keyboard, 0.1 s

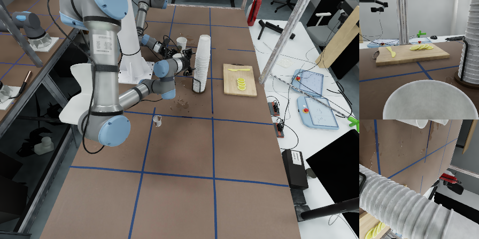R 102 706 918, 60 38 71, -5 -86 50, 87. L 16 935 1212, 86 37 -35, -38 1 -93, 82. Camera 1010, 2 82 57, 100 -2 0

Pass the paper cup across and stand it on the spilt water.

R> i3 e2 j4 L> x1
